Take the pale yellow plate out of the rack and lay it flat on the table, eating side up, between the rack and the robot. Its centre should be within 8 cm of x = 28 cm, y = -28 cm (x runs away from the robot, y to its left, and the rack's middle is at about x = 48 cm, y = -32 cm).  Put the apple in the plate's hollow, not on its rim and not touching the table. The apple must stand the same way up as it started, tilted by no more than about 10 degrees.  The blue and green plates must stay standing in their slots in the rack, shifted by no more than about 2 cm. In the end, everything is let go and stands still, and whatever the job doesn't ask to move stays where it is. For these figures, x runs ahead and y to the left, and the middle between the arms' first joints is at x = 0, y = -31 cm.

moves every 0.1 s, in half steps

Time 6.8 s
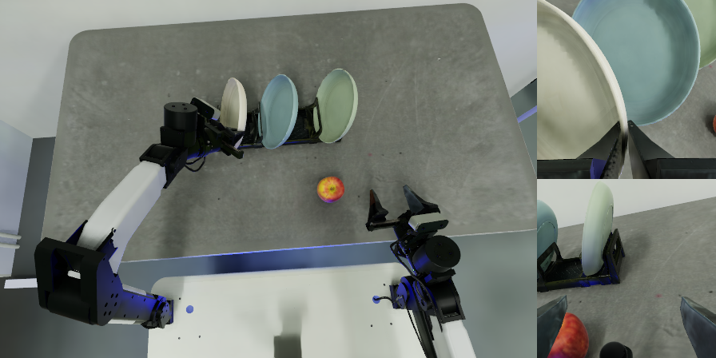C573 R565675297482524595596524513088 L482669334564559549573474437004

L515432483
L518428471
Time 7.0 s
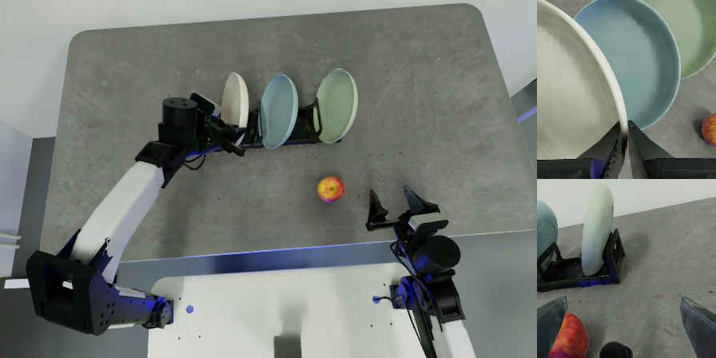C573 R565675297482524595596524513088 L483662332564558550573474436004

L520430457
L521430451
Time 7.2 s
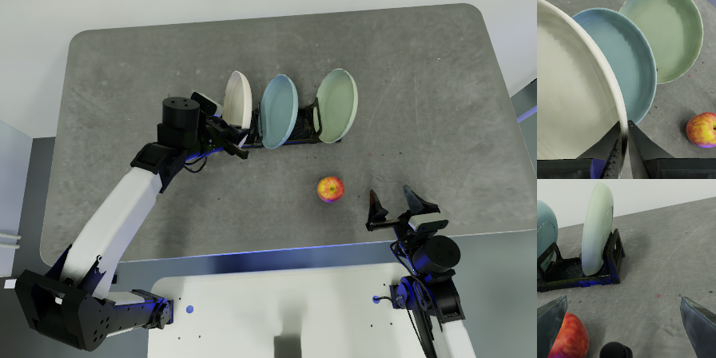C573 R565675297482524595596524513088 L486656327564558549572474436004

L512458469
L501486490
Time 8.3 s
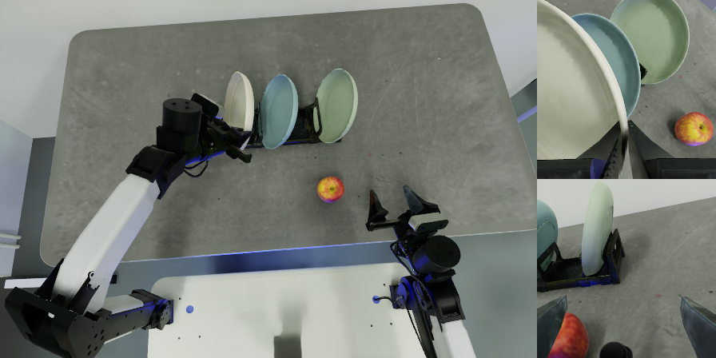C573 R565675297482524595596524513088 L487652325564559550573474437004

hold
hold
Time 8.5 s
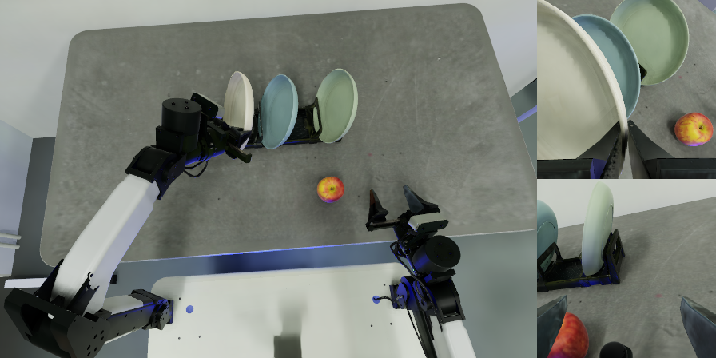C573 R565675297482524595596524513088 L487652325564559550573474437004

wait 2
L500502492502502504497
L503506482504504508497
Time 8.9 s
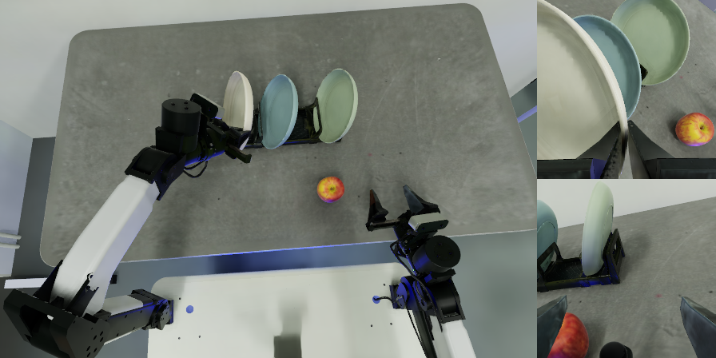C573 R565675297482524595596524513088 L487652324563559550573476437004

L506514458505510520497
L509520438504512530497
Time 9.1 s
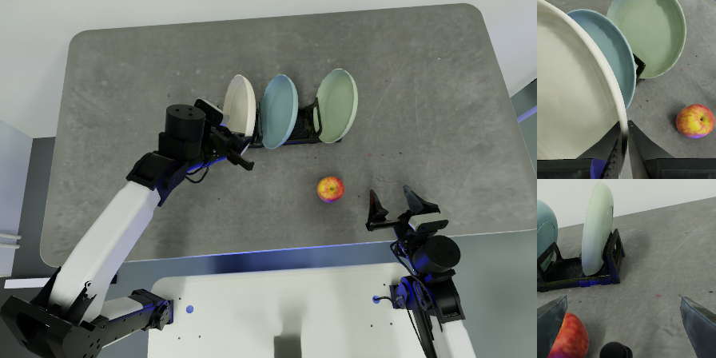C573 R565675297482524595596524513088 L488653320561562550573481434004

L508524426504514536497
L506528424506514540497
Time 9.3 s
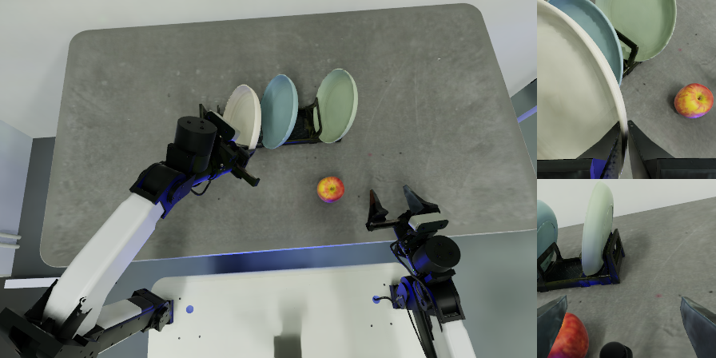C573 R565675297482524595596524513088 L489654313556567548571491430004

L499522452502510528497
L499528454502510528497
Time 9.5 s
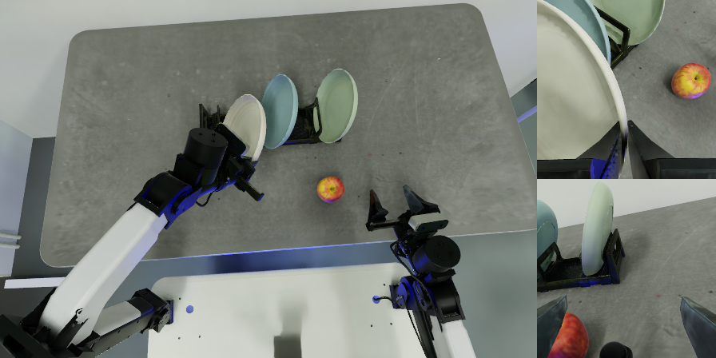C573 R565675297482524595596524513088 L490656308552571547569498428004

L501536446504512534497
L502528456503510526497
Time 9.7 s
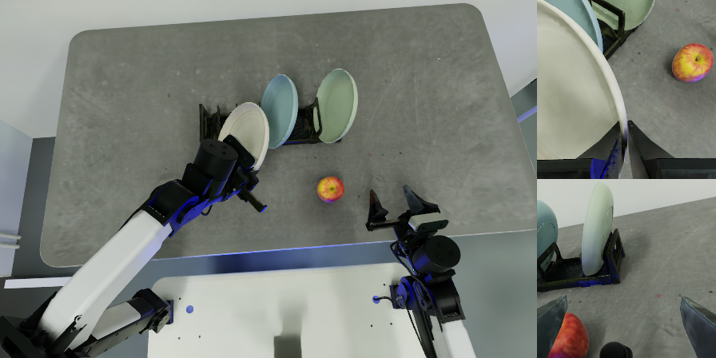C573 R565675297482524595596524513088 L490659304548575546567504426004

L498536460505508526497
L496548458506510530497
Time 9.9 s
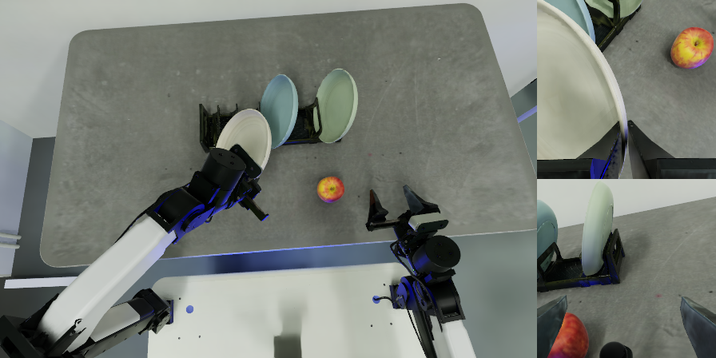C573 R565675297482524595596524513088 L491663299542578546563511423004

L500540462505510526497
L498540464504508528497
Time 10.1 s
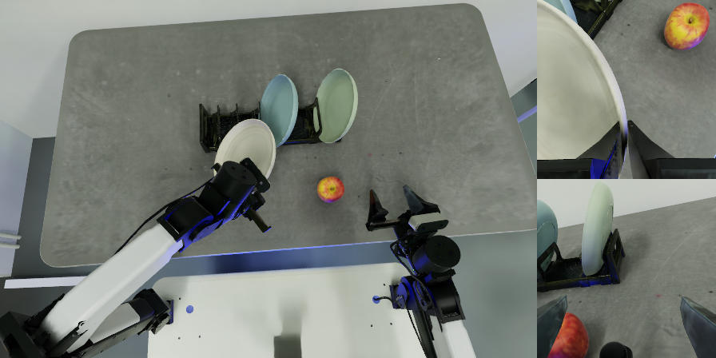C573 R565675297482524595596524513088 L491666296539580545560515421004

L498548458506510532497
L498542464505508526497
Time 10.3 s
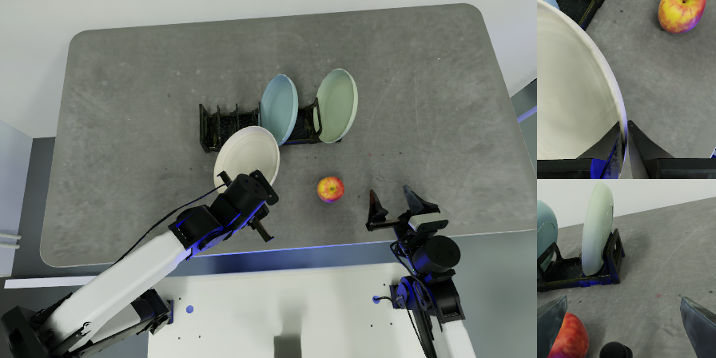C573 R565675297482524595596524513088 L492671291532583546555523419004

L494546466504508528497
L494552464508510535497
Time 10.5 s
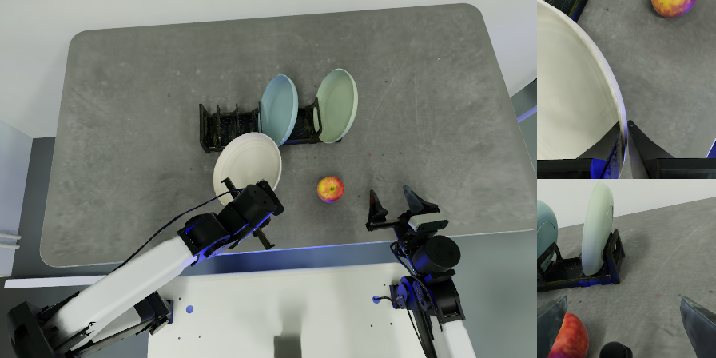C573 R565675297482524595596524513088 L492675288527584546550529418004

L496542472505508526497
L489546481504508528497
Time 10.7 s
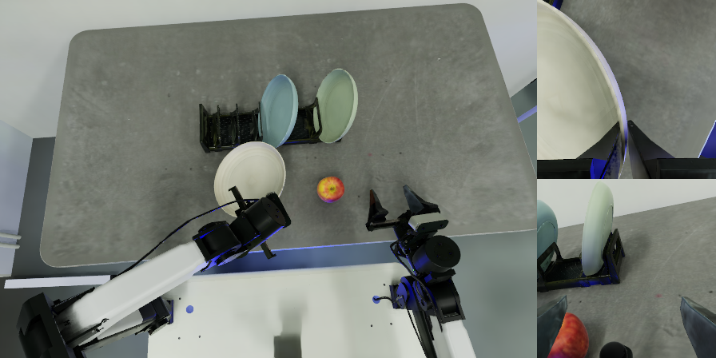C573 R565675297482524595596524513088 L492680285521586546544534417004

L487554487508510535497
L485570483508514540497
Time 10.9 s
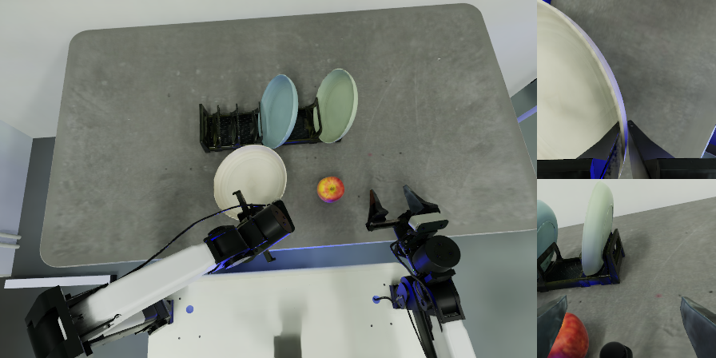C573 R565675297482524595596524513088 L492686283513587547537540416004

L485572487508514540497
L484566491510512539497
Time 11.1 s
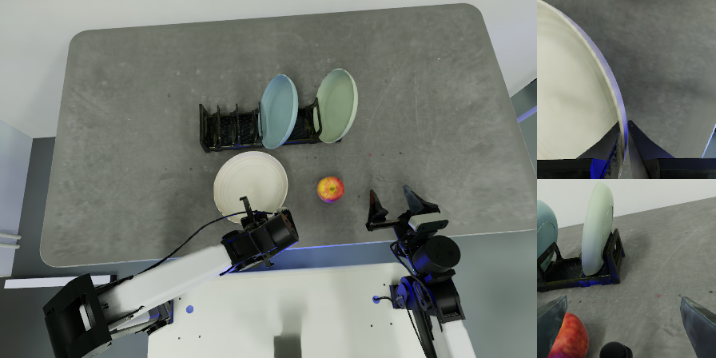C573 R565675297482524595596524513088 L491693282505588548528545415004

L486564493510512537497
L486554495508510529497
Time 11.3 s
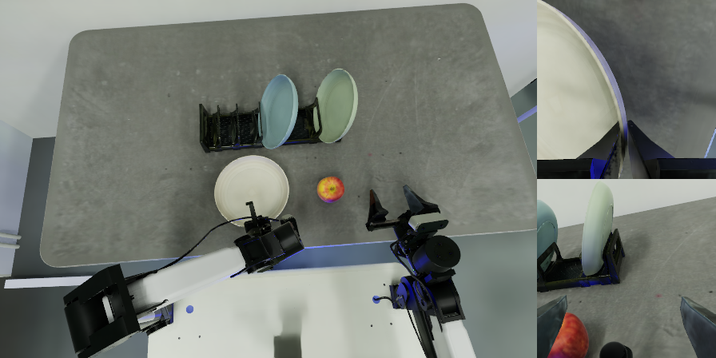C573 R565675297482524595596524513088 L490699281498587549520549415004

L488546499507506520497
L492532502505502510497
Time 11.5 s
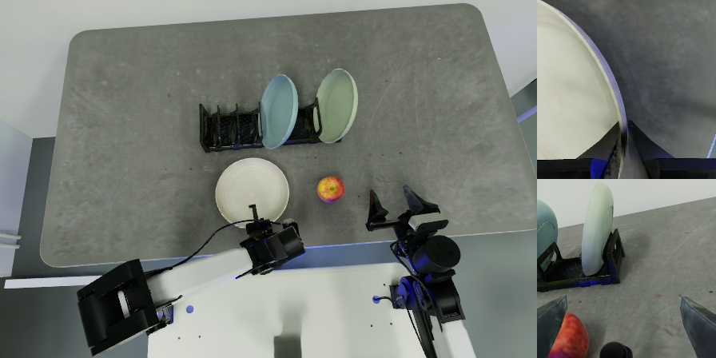C573 R565675297482524595596524513088 L490704280495586551516551415004

L492524502504500506497
L494512504504500504525
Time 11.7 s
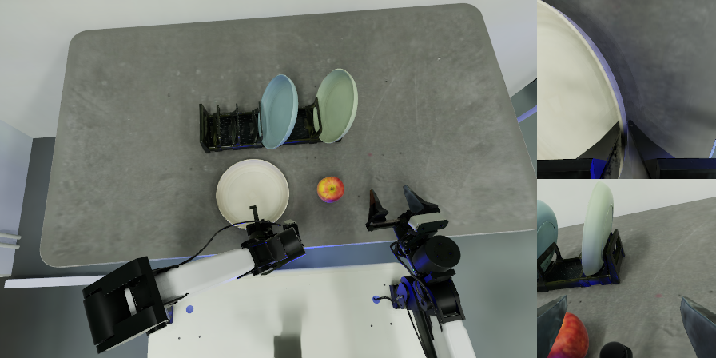C573 R565675297482524595596524513088 L490706281495586551516551416007

L492504502502500504525
L492502500500500504517
